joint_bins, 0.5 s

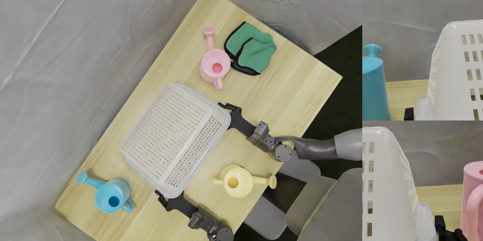R joints -13 12 -42 -78 -2 -31 -45, 393 -91 90, 100 1 5, 1 -100 0, 23. L joints 24 26 25 -88 -12 -37 26, 394 238 91, 100 0 6, 0 -100 0, 24. Camera 442 52 1042, 3 -4 -100, -81 -58 0

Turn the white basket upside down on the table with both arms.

128 127 128 129 128 127 127 135 129 127 128 127 128 130 130 135
